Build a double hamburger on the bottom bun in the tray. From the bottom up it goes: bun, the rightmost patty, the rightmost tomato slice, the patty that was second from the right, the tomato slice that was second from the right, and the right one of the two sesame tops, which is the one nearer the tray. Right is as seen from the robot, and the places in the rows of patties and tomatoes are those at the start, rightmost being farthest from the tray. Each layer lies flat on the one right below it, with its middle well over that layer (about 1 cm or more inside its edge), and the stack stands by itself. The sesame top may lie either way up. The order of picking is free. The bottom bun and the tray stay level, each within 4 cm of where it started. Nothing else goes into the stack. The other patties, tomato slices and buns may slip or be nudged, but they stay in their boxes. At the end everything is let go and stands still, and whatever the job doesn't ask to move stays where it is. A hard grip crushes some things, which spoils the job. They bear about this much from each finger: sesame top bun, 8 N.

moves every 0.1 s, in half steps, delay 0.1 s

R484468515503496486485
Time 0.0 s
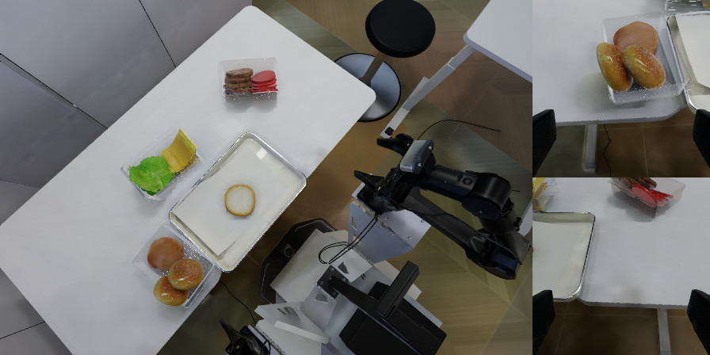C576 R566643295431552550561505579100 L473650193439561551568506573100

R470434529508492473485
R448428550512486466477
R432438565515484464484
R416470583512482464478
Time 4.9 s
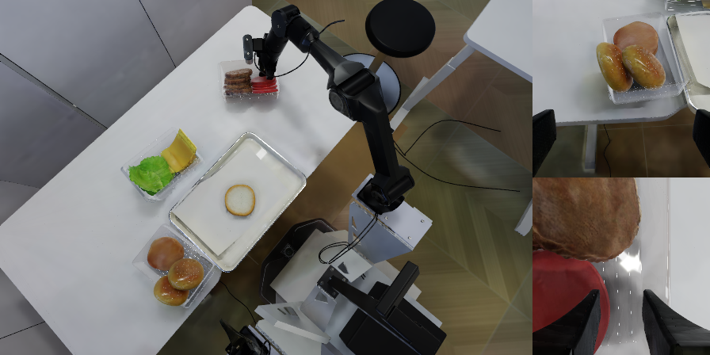C576 R501683387471595510493487599033 L473650193439561551568506573100

R500524494496500498479
R500524497496500498489
R499518499497500497500
R497512497
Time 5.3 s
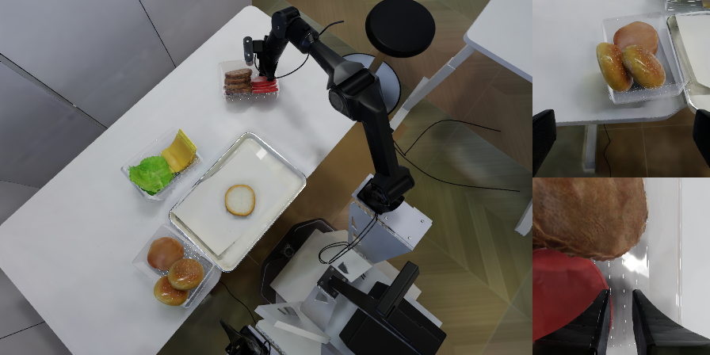C576 R501685386471595509493489599016 L473650193439561551568506573100

R500510494
R499508487496500498515
R501506480493500498515
R501508475492500500522
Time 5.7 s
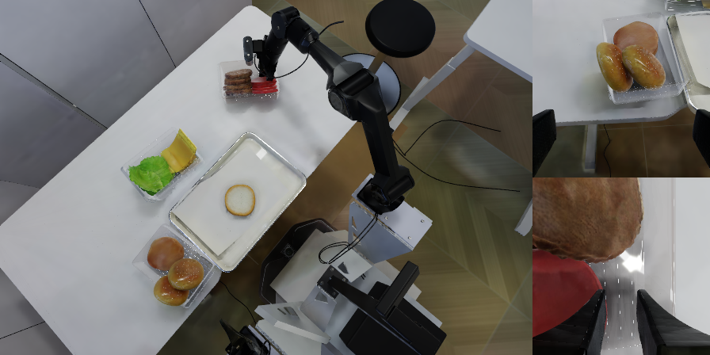C576 R501685386471595509493488599026 L473650193439561551568506573100

R501510469490500498515
R499514473490500498520
R501520477490500498514
R501522480492500497508
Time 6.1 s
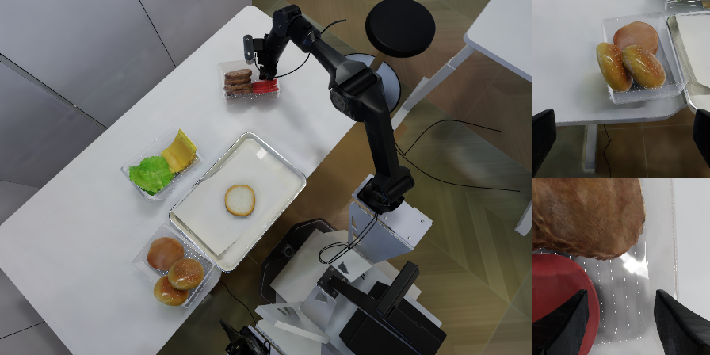C576 R501682385470595508493489599051 L473650193439561551568506573100

R499526482492500497500
R499526482492500497500
R500526483492500497500
R502524484492500497500
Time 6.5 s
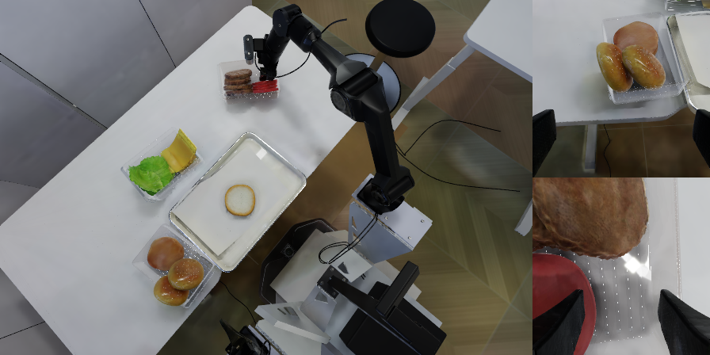C576 R501682384470595508493489599055 L473650193439561551568506573100

R502522487494500497500
R502522490494500497500
R502522490494500497500
R502522490494500497500
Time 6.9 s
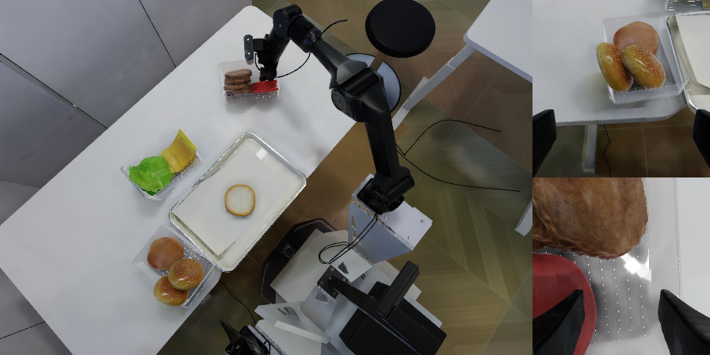C576 R501682384470595508493489599055 L473650193439561551568506573100

R502522490494500497500
R502512496497500497470
R501504501502500496470
R498502510504500496483
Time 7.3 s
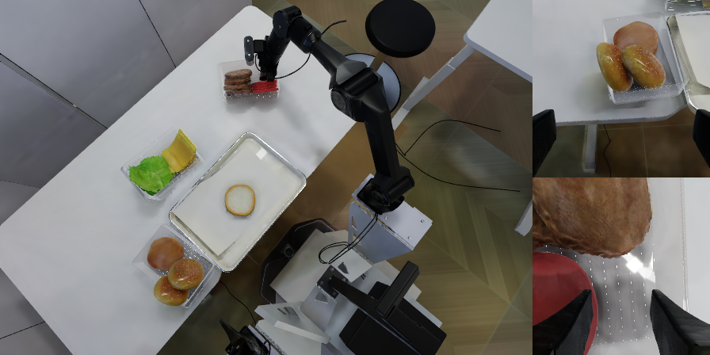C576 R501684384471595507493491599035 L473650193439561551568506573100

R495488518510500499500
R495492518508500500500
R495498515506500500500
R497502511
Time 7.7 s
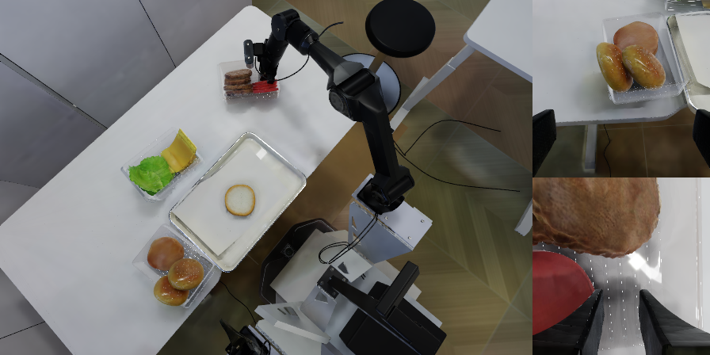C576 R501686384472596506493492599026 L473650193439561551568506573100

R497506508
R497504508
R498506507
R498506507
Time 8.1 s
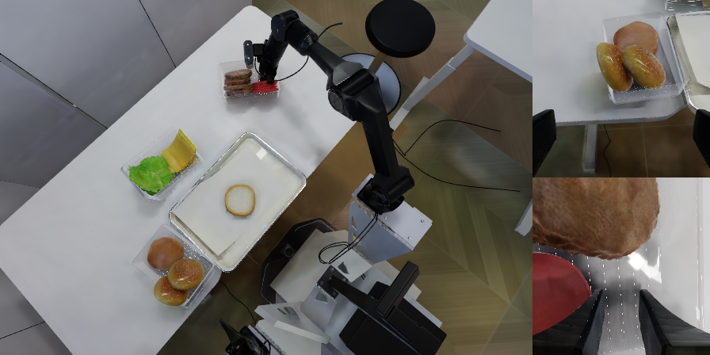C576 R501687384472596506493492599026 L473650193439561551568506573100

R498506507
R498506507
R498506507
R497504506
R497504506
R497504506
R497506506
R497504506
R497504506
R497500503500500503508
R496496501497500506508
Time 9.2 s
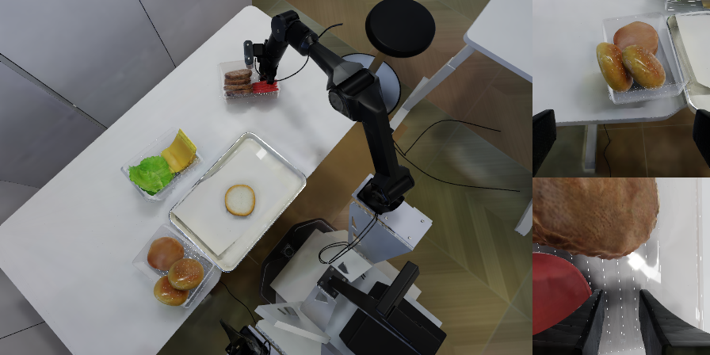C576 R501687384472596507493491599027 L473650193439561551568506573100

R499496496494500506513
R498498486490498507509
R499500482490498504513
R499500479491496503510
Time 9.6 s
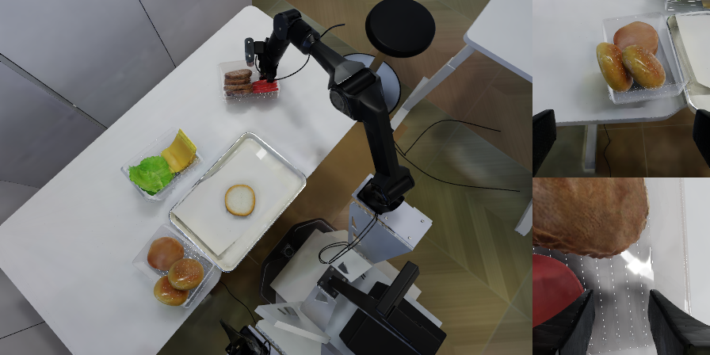C576 R501686385469595507495491599041 L473650193439561551568506573100

R501500480494496500513
R502500484494496500509
R500500489494498500505
R502498490
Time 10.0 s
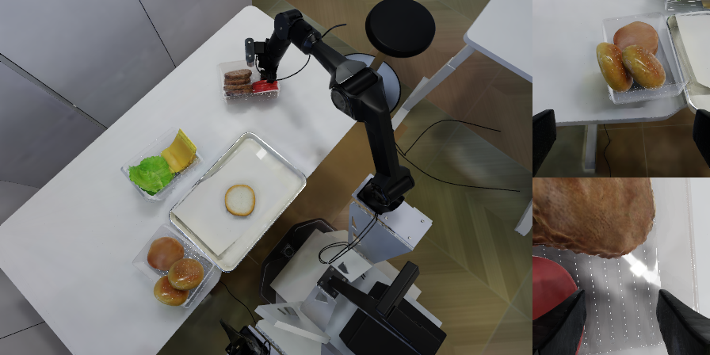C576 R501686384468595505495493600052 L473650193439561551568506573100

R502498490
R502498490
R502498490
R500498489
R499498490
R500498492
R502498493
hold
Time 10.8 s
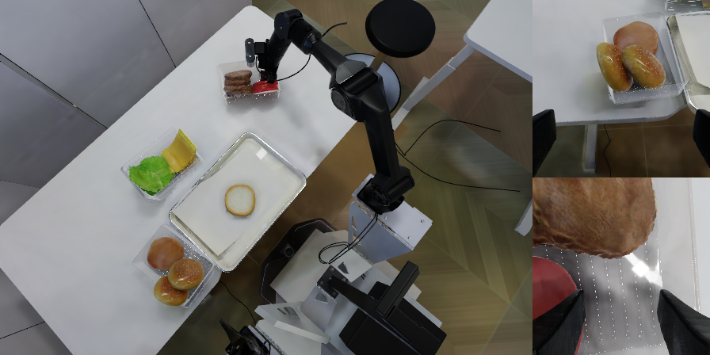C576 R501685383468595504494494600054 L473650193439561551568506573100

hold
hold
R499464499504504504493
R496428498508508509493
R484404498501536518500
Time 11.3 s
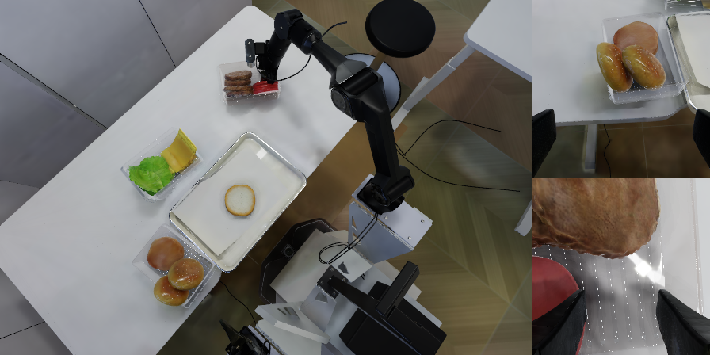C576 R501685382468595502494496600050 L473650193439561551568506573100

R469384502494562525500
R456402503482584528518
R452426502475590526518
R453446500470594523540
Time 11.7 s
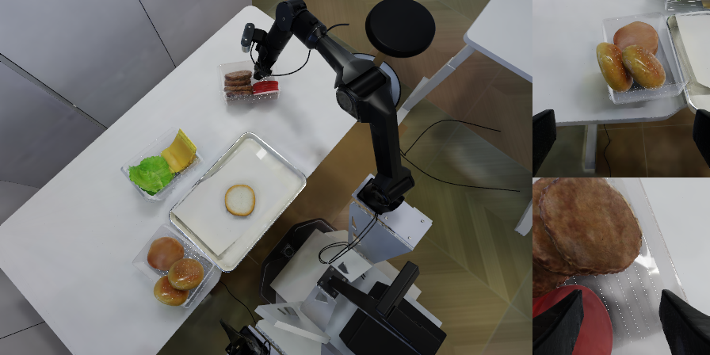C576 R497674380462592505527506596061 L473650193439561551568506573100

R455456502468594522535
R457462505474584519520
R460468507480574516500
R467472512487558512500
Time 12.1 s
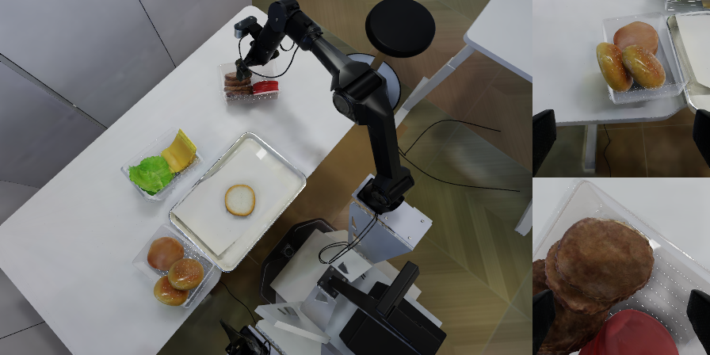C576 R492671376459591505568527568099 L473650193439561551568506573100

R476474515493546510500
R485474519501528507500
R494476520507514504500
R497476520511506503500
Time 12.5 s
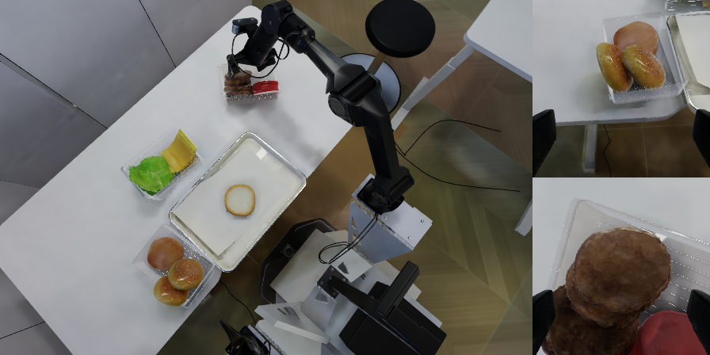C576 R488670375458591506581534548099 L473650193439561551568506573100

R498476518511504503500
R498476518511502503500
R499476520511502503500
R498478516511502503500
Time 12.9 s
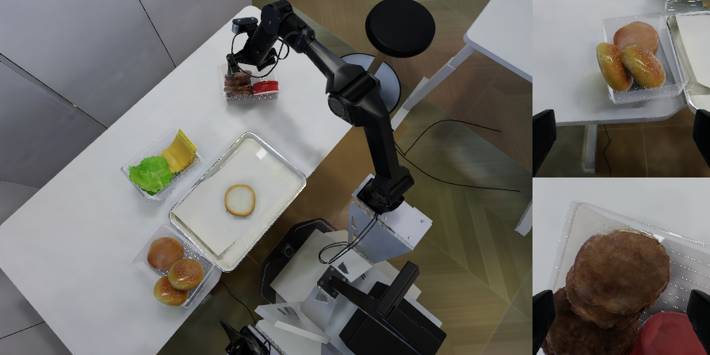C576 R488670376458591507581534547099 L473650193439561551568506573100

R497482511508502503500
R495486510507502504500
R497490508506502503500
R497494506
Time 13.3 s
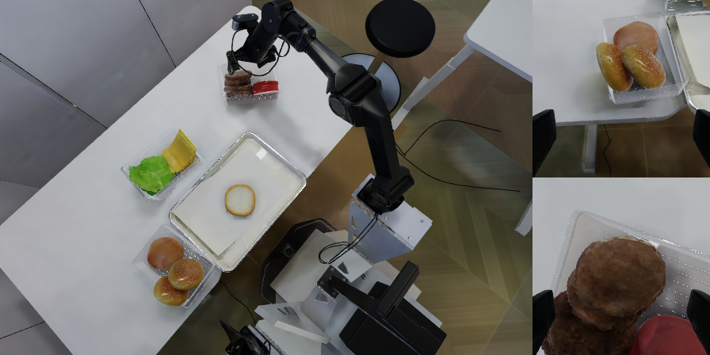C576 R488668377458590510581533548099 L473650193439561551568506573100

hold
hold
hold
R491520503
R482538504500504497500
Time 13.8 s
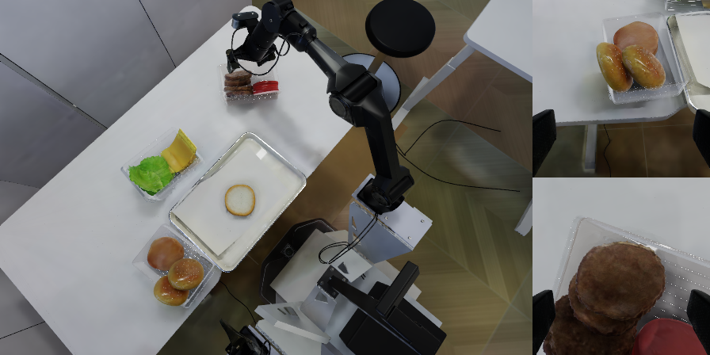C576 R487667378457590512581533548099 L473650193439561551568506573100

R476554506
R474562505
R477552508
R480538508
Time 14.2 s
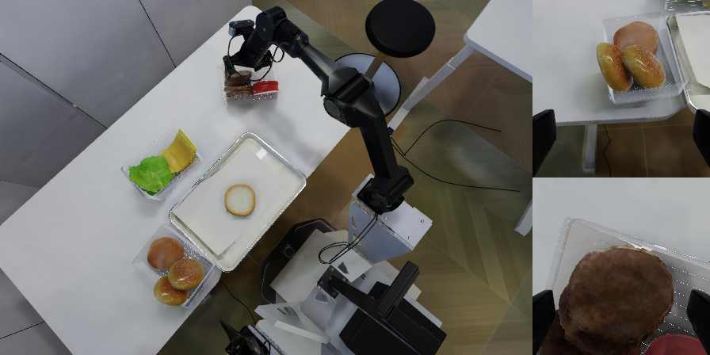C576 R484675378459590512583532546099 L473650193439561551568506573100

R484526507
R489518505
R493510504
R496506504
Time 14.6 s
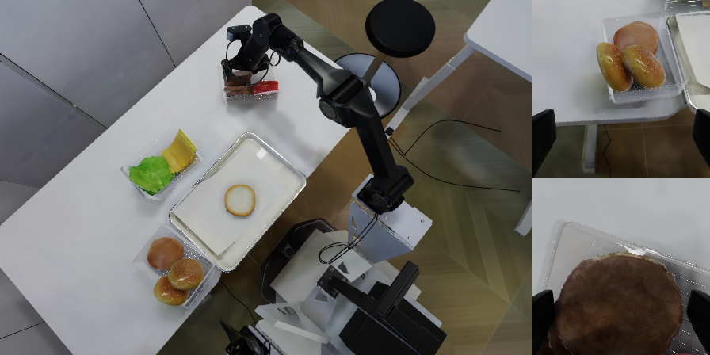C576 R482679379459590512583531547099 L473650193439561551568506573100

R497504503
R497504503
R497506503
R499504501
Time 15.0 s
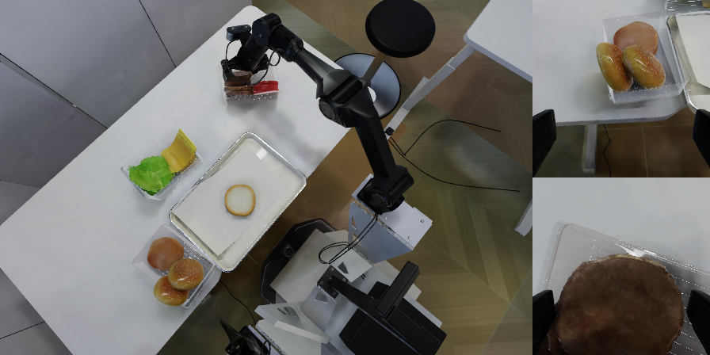C576 R482679379459590512583531547099 L473650193439561551568506573100

hold
hold
R499500499499500499495
R499500499499500499495
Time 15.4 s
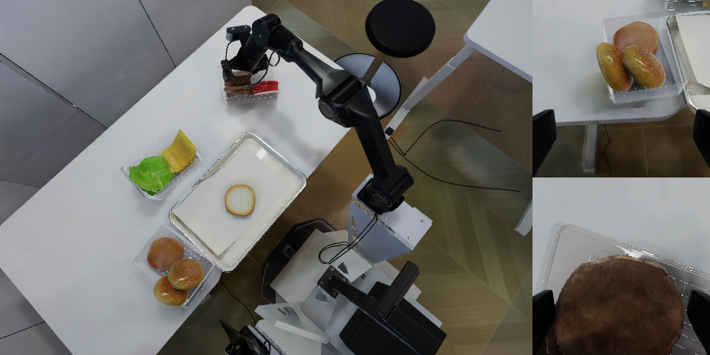C576 R482679380459590512583531547098 L473650193439561551568506573100

R500502497499500499490
R504504496499500499490
R504504496499500499490
R503502497499500499495
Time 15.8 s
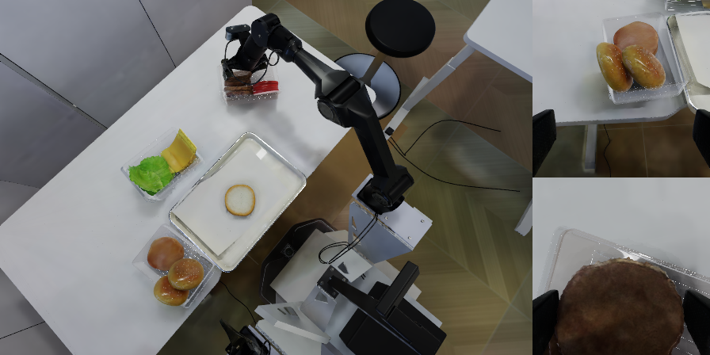C576 R481679380459590513583531547091 L473650193439561551568506573100

R504488496499500499495
R506474494499500499495
R507442493501500501505
R507412493507502507500
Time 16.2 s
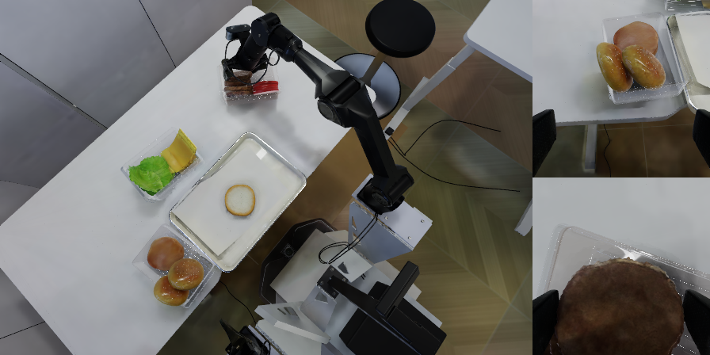C576 R482678379460591512583531546091 L473650193439561551568506573100

R506390494511504512500
R506382497514504515500
R506422497508502509500
R504462499504500504500
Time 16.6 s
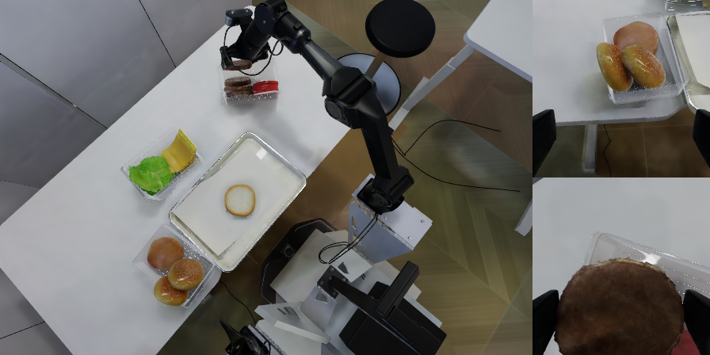C576 R482663378455588517582533547091 L473650193439561551568506573100

R503488500
R501492501
R501492501
R501492501
R501492501
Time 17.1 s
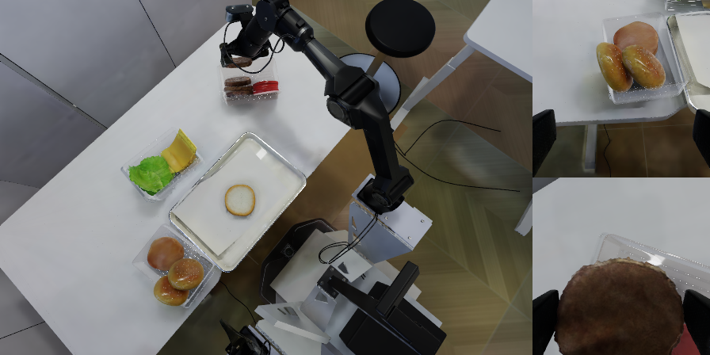C576 R483660378455587517582533547091 L473650193439561551568506573100

R501494501
hold
hold
hold
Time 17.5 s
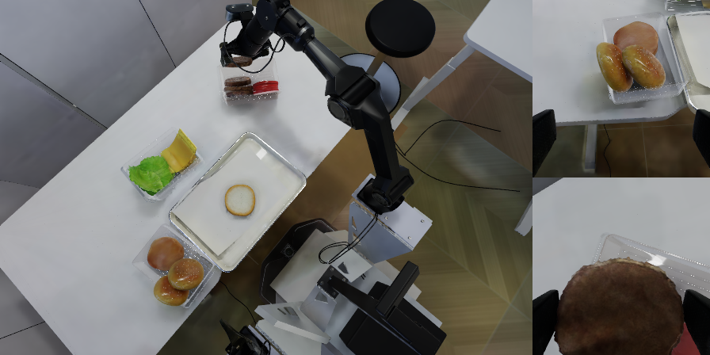C576 R483660378454587517582533547091 L473650193439561551568506573100

hold
R510496449503496497500
R520492396504490493500
R521486359516482496500
R513482345524474502500
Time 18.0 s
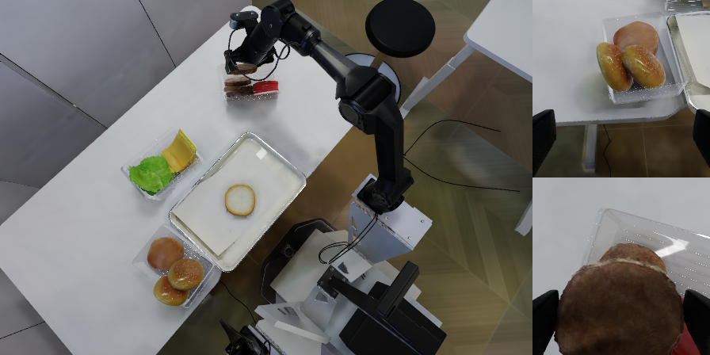C576 R487659368457589517582531548091 L473650193439561551568506573100

R508488343534466509500
R507494345538462514500
R500502343542456518500
R493504341543452522500
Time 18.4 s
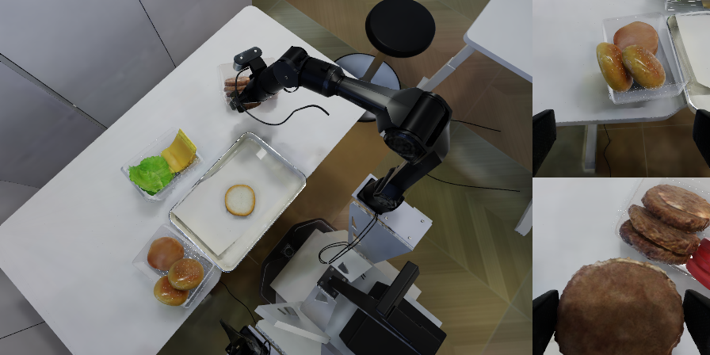C576 R490658340450583522571525566091 L473650193439561551568506573100

R486510340543446525500
R482514338542442529500
R477516337539440529500
R476518335535440531500
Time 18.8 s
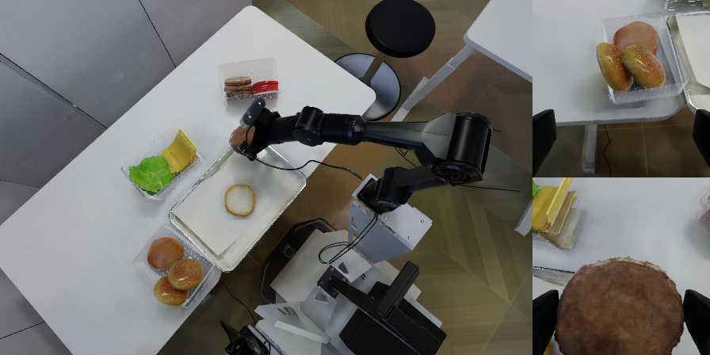C576 R490660313432571521544516588091 L473650193439561551568506573100

R476522338529442528500
R477526342525442526500
R485540365518450516500
R490560385513458507500
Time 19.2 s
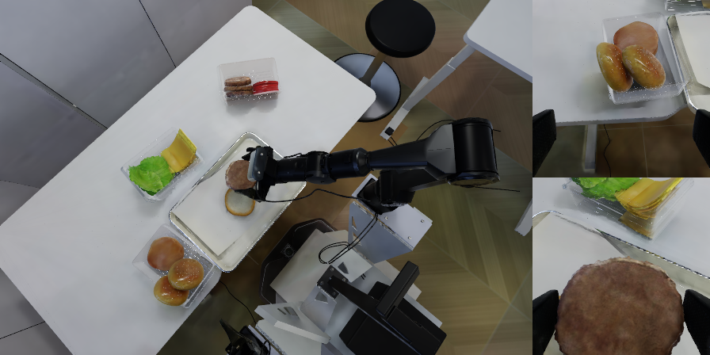C576 R487665287418557506511505599091 L473650193439561551568506573100

R495564431507476502500
R497558465504488502500
R498544486
R496534493
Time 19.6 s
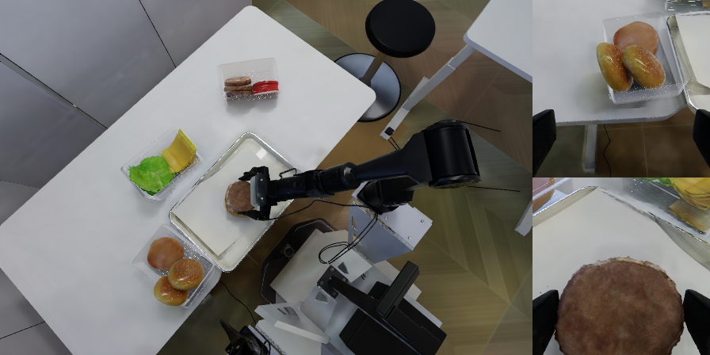C576 R486674276417556498498501600091 L473650193439561551568506573100

R496524493
R497520494
R499516493
R499512493
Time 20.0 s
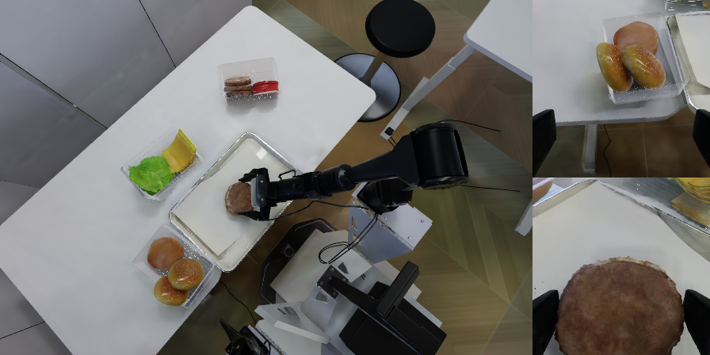C576 R486677276417555497498501600091 L473650193439561551568506573100

R500510494
R500510494
R500510494
R499508496
R499508496
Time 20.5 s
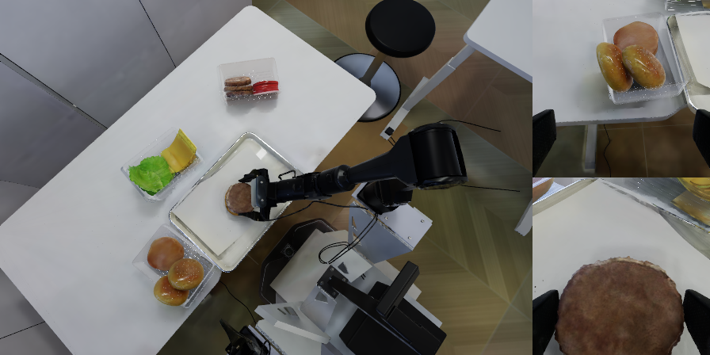C576 R486677276417555497497501600091 L473650193439561551568506573100

R500504497
hold
hold
hold
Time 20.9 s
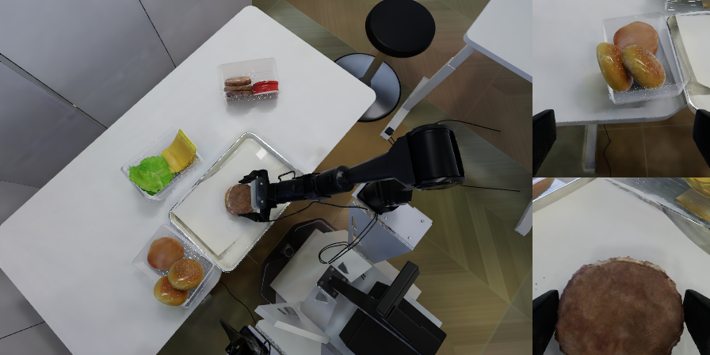C576 R486678275417555497496500600091 L473650193439561551568506573100

hold
R500500500499500499514
R500500500499500499510
R506484500499500499506
R510468502
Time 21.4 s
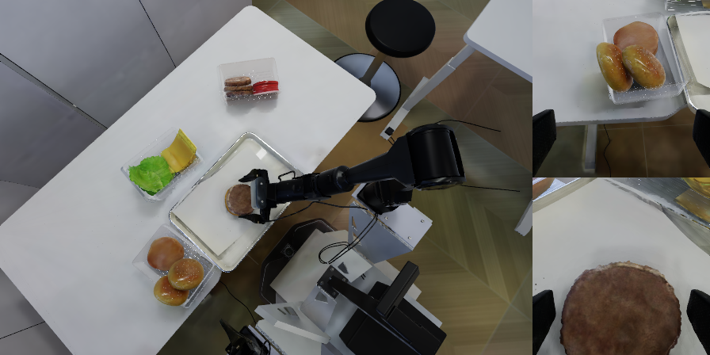C576 R486678275417555497497500600099 L473650193439561551568506573100

R518444516497506503500
R523426533494512506500
R533436579489530497500
R543456621483546485500
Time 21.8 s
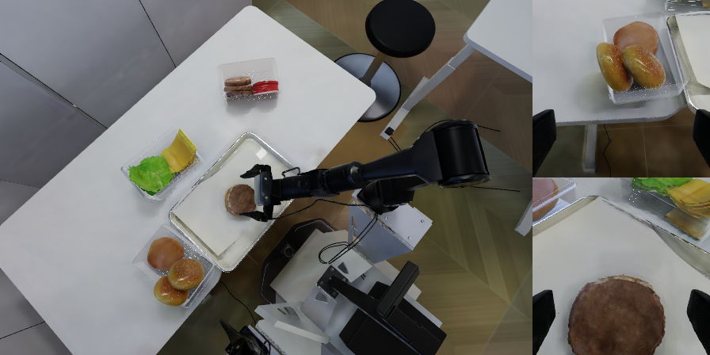C576 R488668278415553499500502600099 L473650193439561551568506573100

R550470648477558475500
R550468654471564472500
R545468653468568472500
R545470653465572469500
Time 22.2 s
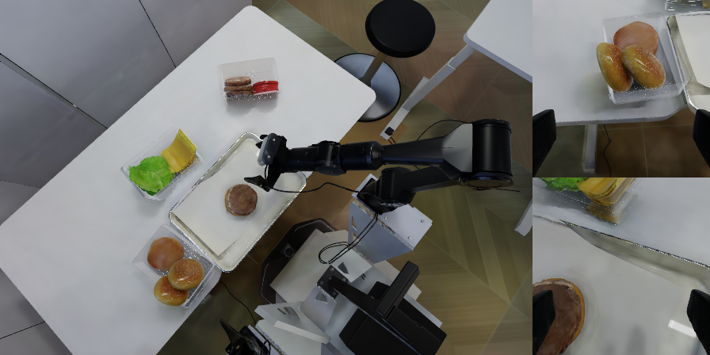C576 R496663301426564518532511594099 L473650193439561551568506573100

R544476654466574467500
R543484655466572464500
R537496652464572462500
R534500652464572462500
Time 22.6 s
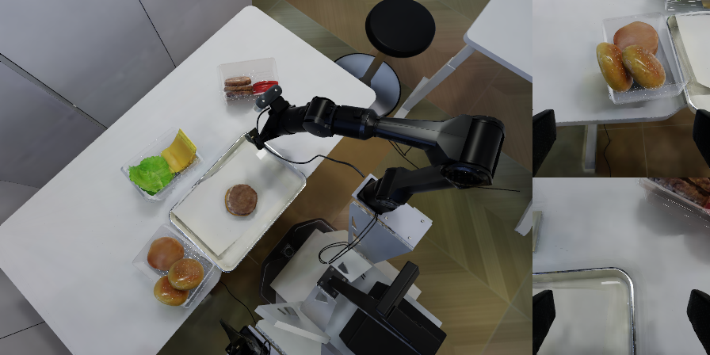C576 R501659327448580530570519569099 L473650193439561551568506573100

R530506651467570465495
R529510649470566468495
R525510631478556477491
R524508612485546484493
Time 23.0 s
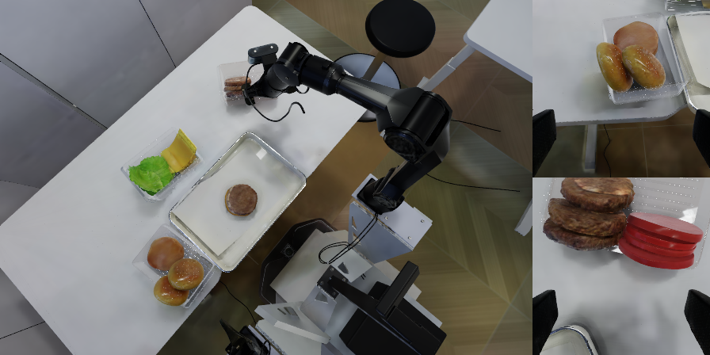C576 R503661352475592529593514535094 L473650193439561551568506573100

R520504585490534490500
R518500568495528491500
R517496541496518493500
R516494520497510494500
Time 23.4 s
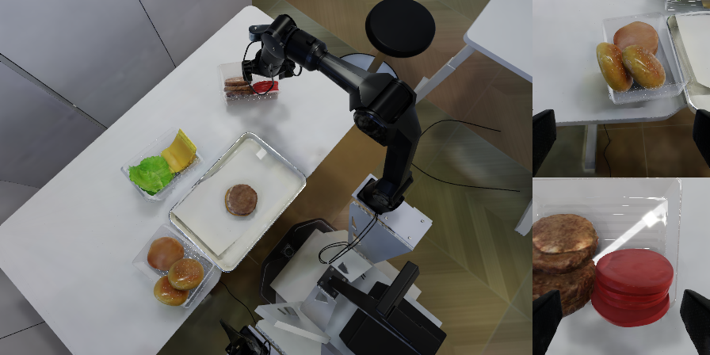C576 R504663366485595527598511517089 L473650193439561551568506573100

R514494509499506496500
R513494507
R513494507
R514492506
